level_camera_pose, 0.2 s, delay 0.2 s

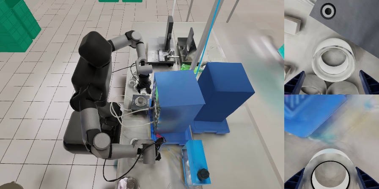R 80 1087 239, 18 96 21, 75 0 -66, 69. L 13 1078 783, 0 100 1, -87 0 -49, 76. Camera 1143, 0 82 57, 100 0 0
R520772310518596521575500434069 L503770446500600501413500451076

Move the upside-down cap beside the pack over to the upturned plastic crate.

R520778310518596521575500434090
